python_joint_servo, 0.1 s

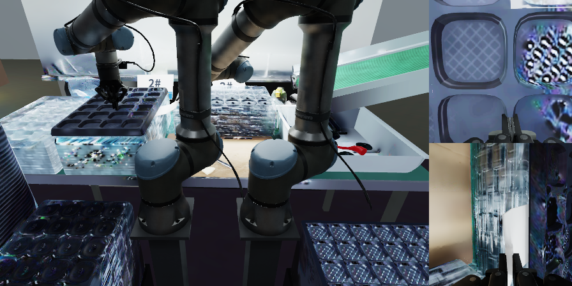R joints -58 -94 -122 -27 125 220, 445 149 209, -1 69 -72, 0 72 69, 9. L joints -42 -88 -111 -71 92 48, 403 402 192, 0 0 -100, -1 -100 0, 4. Camera -563 -8 560, 88 1 -48, 1 -100 0
right.servo_j([-1.020, -1.643, -2.125, -0.473, 2.176, 3.846])
right.gripper.move(0.009)
left.servo_j([-0.736, -1.543, -1.939, -1.231, 1.599, 0.840])
left.gripper.move(0.004)

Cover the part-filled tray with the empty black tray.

right.gripper.move(0.000)
left.servo_j([-0.736, -1.548, -1.944, -1.224, 1.599, 0.840])
left.gripper.move(0.000)
